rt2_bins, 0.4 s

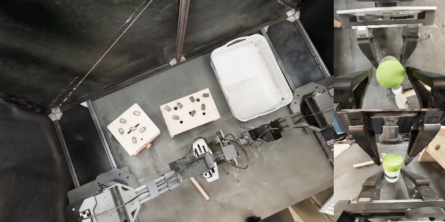R -7 65 38, -2 97 -26, 100 2 0, 46. L -5 71 75, -2 -26 -97, -100 3 2, 59. Camera 77 207 1058, 15 -7 -99, -40 -92 0

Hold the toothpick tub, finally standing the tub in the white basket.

0 128 129 127 128 128 128 252 128 128 128 128 128 128 0
